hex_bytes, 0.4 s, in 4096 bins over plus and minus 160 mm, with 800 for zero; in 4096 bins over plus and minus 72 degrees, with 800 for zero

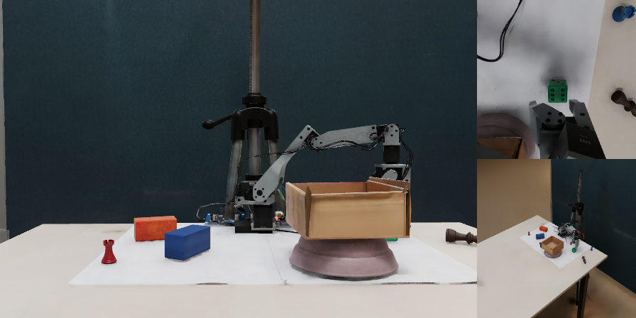R 205 92 580, 0 100 -1, 100 0 8, 35. Camera 141, 0 5 100, 100 0 0

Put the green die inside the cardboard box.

8007FD80A7E17F47FF85E
